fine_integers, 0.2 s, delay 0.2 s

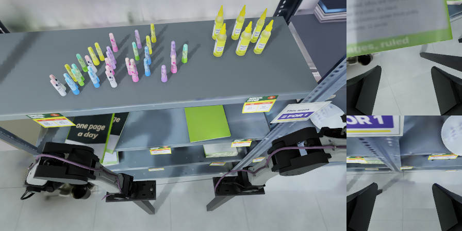R 109 -512 223, 83 -1 -56, 1 -100 3, 87. L 102 443 18, 65 -28 -71, -34 -94 5, 79. Camera -171 49 931, 50 -1 -87, -5 -100 -1
10876,-51225,22338,27602,291,14592,8700,10248,44339,1807,27086,-4478,11033,7912

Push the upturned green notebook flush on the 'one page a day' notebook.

10886,-51208,22357,27600,282,14605,8700,10354,44879,2376,27410,-4617,11170,7970
